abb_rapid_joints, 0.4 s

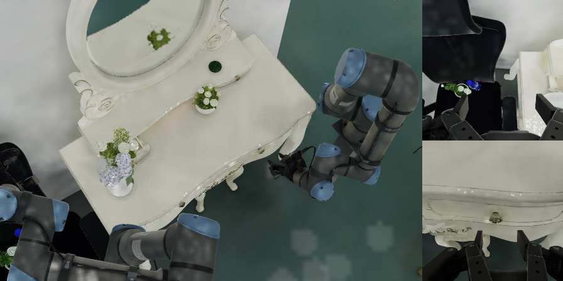R joints 37 -106 -142 -57 53 138, 100 -204 134, 76 0 -65, 0 -100 0, 49. L joints -44 -54 -111 -85 71 41, 371 630 566, 46 1 -89, 2 -100 0, 88. Camera -274 375 1902, 31 -22 -93, -57 -82 0
T_ROB_R: MoveAbsJ [36.7,-105.9,-142.1,-57.0,52.5,138.1], vmax, fine, tool0;
T_ROB_R: g_MoveTo 49.0;
T_ROB_L: MoveAbsJ [-44.0,-53.6,-110.8,-84.7,71.3,40.6], vmax, fine, tool0;
T_ROB_L: g_MoveTo 87.6;

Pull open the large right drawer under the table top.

T_ROB_R: MoveAbsJ [37.3,-111.8,-141.3,-55.2,51.2,140.9], vmax, fine, tool0;
T_ROB_R: g_MoveTo 48.2;
